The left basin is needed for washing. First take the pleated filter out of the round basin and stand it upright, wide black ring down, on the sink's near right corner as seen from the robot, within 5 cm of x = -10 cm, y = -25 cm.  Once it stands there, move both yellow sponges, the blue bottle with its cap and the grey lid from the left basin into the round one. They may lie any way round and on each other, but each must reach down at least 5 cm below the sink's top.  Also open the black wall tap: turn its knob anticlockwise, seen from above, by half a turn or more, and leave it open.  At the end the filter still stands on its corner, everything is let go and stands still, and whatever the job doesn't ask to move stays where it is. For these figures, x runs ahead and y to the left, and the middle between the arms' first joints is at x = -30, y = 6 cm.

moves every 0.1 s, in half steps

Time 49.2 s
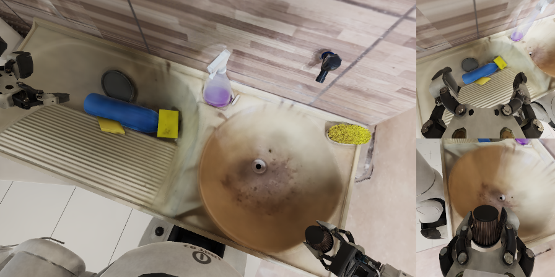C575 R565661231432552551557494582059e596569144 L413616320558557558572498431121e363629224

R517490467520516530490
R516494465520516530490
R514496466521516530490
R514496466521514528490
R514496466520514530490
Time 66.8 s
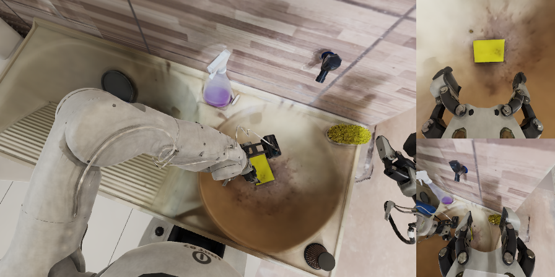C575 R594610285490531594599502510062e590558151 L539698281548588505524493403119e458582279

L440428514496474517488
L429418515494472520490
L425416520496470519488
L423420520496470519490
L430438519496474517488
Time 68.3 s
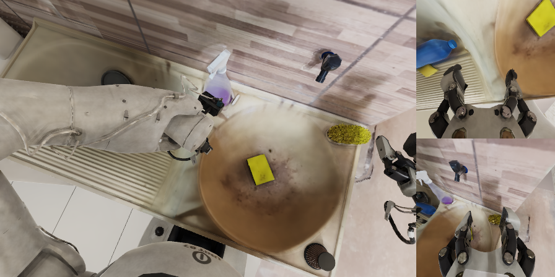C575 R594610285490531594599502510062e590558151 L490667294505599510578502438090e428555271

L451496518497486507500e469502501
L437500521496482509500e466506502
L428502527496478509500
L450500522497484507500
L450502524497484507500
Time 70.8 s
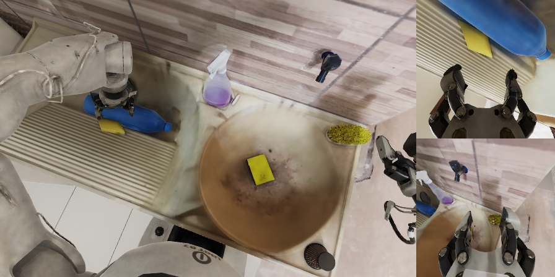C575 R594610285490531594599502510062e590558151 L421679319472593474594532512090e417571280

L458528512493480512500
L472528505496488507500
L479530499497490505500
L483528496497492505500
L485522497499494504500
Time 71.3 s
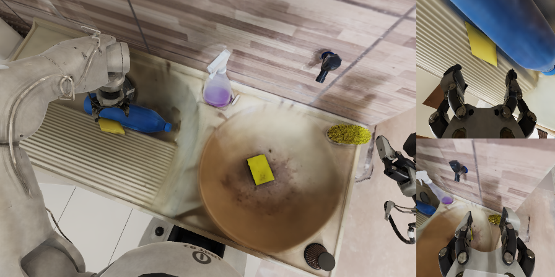C575 R594610285490531594599502510062e590558151 L415685320471590468591537520090e419578284

L487518497
L487516499499496502500
L489512498
L491512498499496502500
L493510497
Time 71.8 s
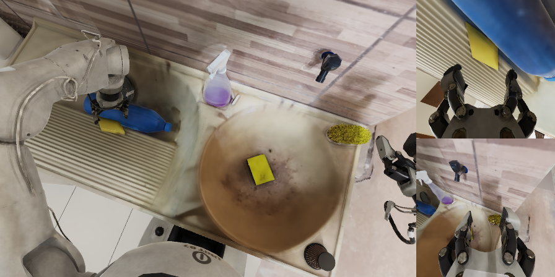C575 R594610285490531594599502510062e590558151 L414688319471589466590538522090e418581285

L491510498e513504503
L492510500500498502500e513504503
L490504502
L496502501
hold
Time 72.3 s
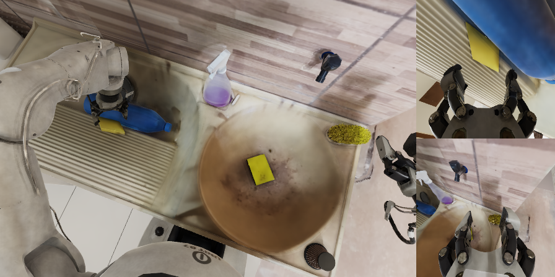C575 R594610285490531594599502510062e590558151 L413690319471589465589539523090e420582285

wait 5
L495518489497498503500
L492536475493494504500
L491542471492494502500
L493536479
L493532481
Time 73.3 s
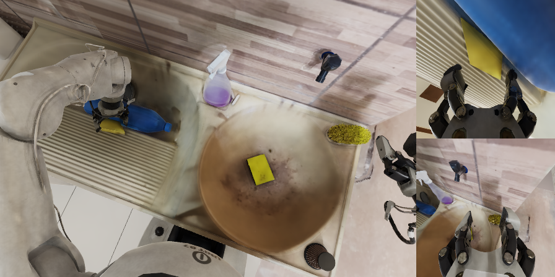C575 R594610285490531594599502510062e590558151 L411697314469587461588541524090e420586286

L493530479
L496518484
L499506494
L497506507500500498494
L493508512500500500494
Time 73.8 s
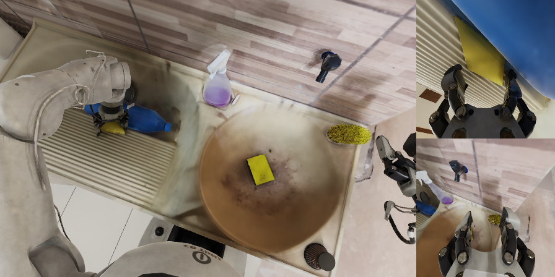C575 R594610285490531594599502510062e590558151 L410701312470587461588541524088e419588287

L494506510500500500488
L499502504500500500488
L500500502500500500488
L502500500500500500488
L502500500500500500488
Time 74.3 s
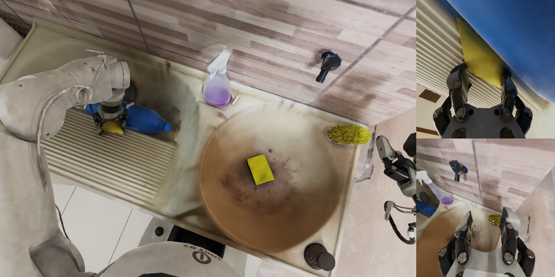C575 R594610285490531594599502510062e590558151 L409701313470587461588541525067e419589287

L502500500500500500488
L502500500500500500488
L502500500500500500488
L500500500500500500494
L500500500500500500494
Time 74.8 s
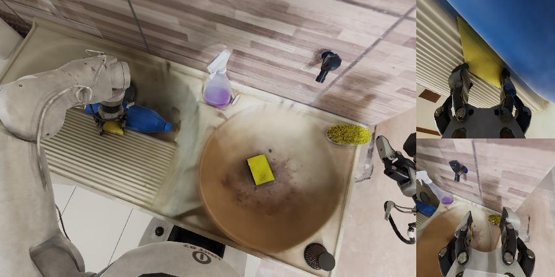C575 R594610285490531594599502510062e590558151 L409701313470587461588541525064e419589287

L504478507500500500494
L505456513500500500504
L507444519
L504444518
L503468512
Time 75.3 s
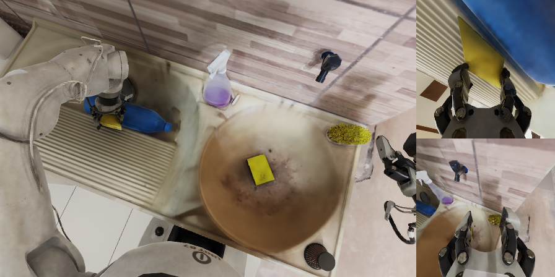C575 R594610285490531594599502510062e590558151 L411692316470587461588541524064e420583286

L499488506
hold
hold
L523484493501510496500
L548470485504518491500
L545474489504514491500
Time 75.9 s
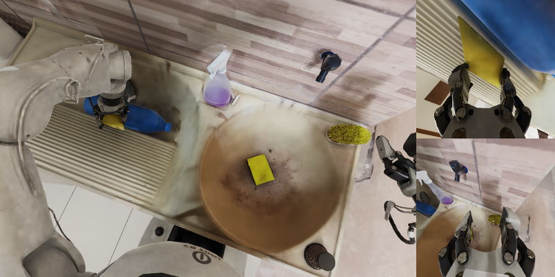C575 R594610285490531594599502510062e590558151 L416688314470589464591538519064e420578284

L547472489504514491500
L554470487505520488500
L566462484507522486500
L547472489506514490500
L547472489506516492500
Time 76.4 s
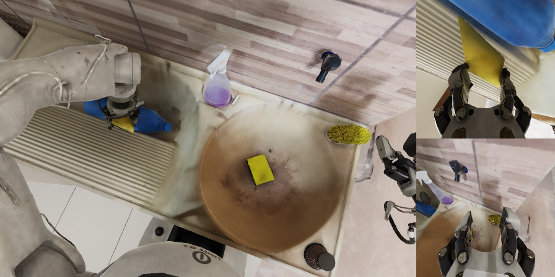C575 R594610285490531594599502510062e590558151 L428681311473592472595529507064e419569280

L554468485506520490500
L566462484505522488500
L545474489504514491500
L547476489506516490500
L556472485505520488500
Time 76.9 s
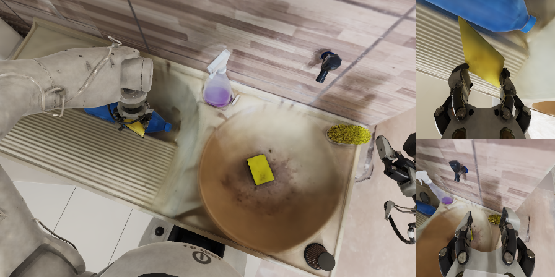C575 R594610285490531594599502510062e590558151 L439675308477595479597523494064e420563276

L568464482505522488500
L545476489504514493500
L546480487504516491500
L557478482504520489500
L571472479505524488500
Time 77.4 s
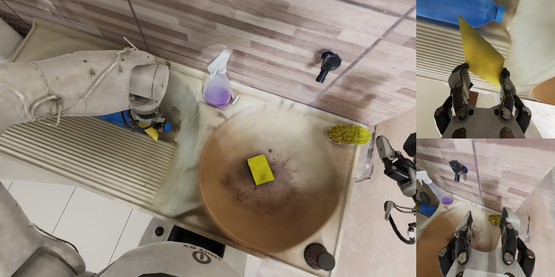C575 R594610285490531594599502510062e590558151 L454668304483598487596514477063e421557272

L548482487504516493500
L550486484503516493500
L559486480502520491500
L573482477502524489500
L550488484503516493500
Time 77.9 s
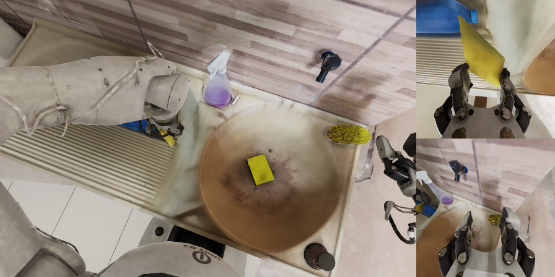C575 R594610285490531594599502510062e590558151 L468665299488599491592508461063e425555271

L551492482503516493500
L560492477500520492500e515504505
L572492473500524492500e522508507
L551496480499516494500
L553498479499516494500
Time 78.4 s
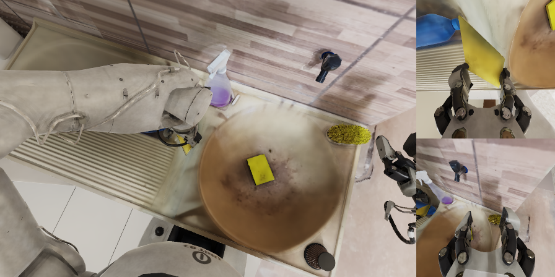C575 R594610285490531594599502510062e590558151 L482663295492599493585503447063e430556271

L560500476501520494500
L571500471500524492500
L551500482499516494500
L549506480499516494500
L558512474498522492500
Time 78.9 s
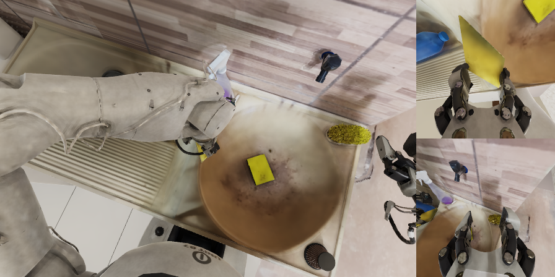C575 R594610285490531594599502510062e590558151 L496664289497600493574498433063e437557272

L568514465498526492500
L544510479499516494500
L542516478498516492500e521520511
L551524473496520493500
L561530461494524491500
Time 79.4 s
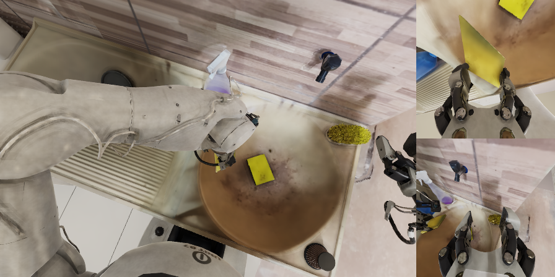C575 R594610285490531594599502510062e590558151 L509669282502600491560492421063e445562274

L538518477497514495500
L533524476497514495500
L542534469494520491500
L548544458492524492500
L531528476495514495500
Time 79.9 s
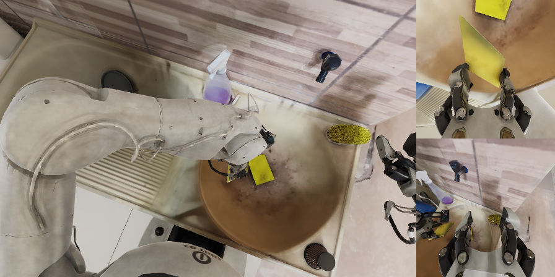C575 R594610285490531594599502510062e590558151 L519676275505599486546485412063e453568276

L529530475494514493500
L534540471494518491500
L537552458492522492500
L528536471495514495500
L528536473495514495500
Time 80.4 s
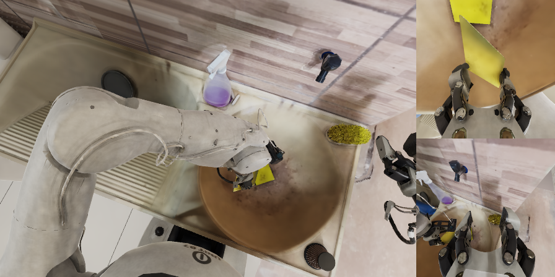C575 R594610285490531594599502510062e590558151 L527686268509598480531478407063e460576277

L536542469492520492500e524548507
L536552461490522492500e530560505
L524536472493512496500
L521540475493514496500
L523554474490520494500
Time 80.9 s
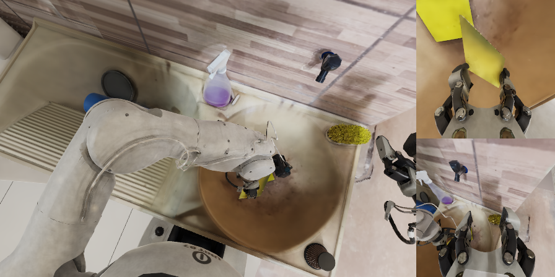C575 R594610285490531594599502510062e590558151 L534696260510595472513471405063e466587277

L516558474491520496500
L511558479491518498500
L512562481491520498500
L505554486494512499500
L501540494
